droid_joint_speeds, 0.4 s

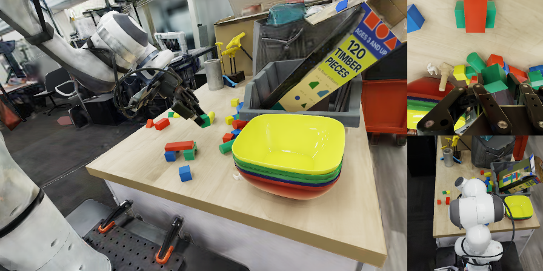R joints -15 -12 12 -152 -49 143 106, 443 -98 109, 17 -50 -85, 94 34 -1, 40. Camera -24 -416 356, 72 50 -48, 47 -86 -19

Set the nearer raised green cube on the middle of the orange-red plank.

[0.12, 0.09, 0.21, 0.16, 0.40, -0.53, 0.59, 1.00]
